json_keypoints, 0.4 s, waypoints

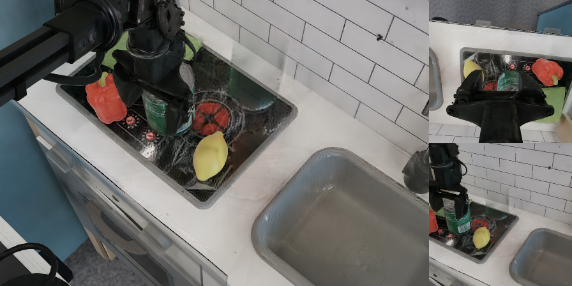R 244 60 105, -4 0 -100, -6 100 0, 51. Camera 23 -205 578, 41 33 -85, 63 -78 0
{"arm": {"points": [248.5, 59.9, 224.7, 245.8, 24.5, 104.6, 241.3, 95.8, 104.9]}}

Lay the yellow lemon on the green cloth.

{"arm": {"points": [264.0, 23.0, 213.6, 270.1, -11.8, 93.5, 254.5, 57.9, 93.8]}}
